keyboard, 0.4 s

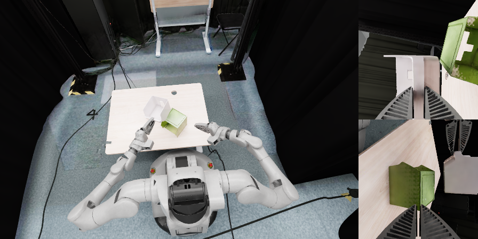R 91 1124 603, -73 46 51, -37 -89 26, 4. L -206 1094 631, 41 5 91, 15 98 -12, 19. Camera 1300, -2 86 50, 100 2 0

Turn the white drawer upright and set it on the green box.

L> d50 f1 s4 i4 e6 j7 x19
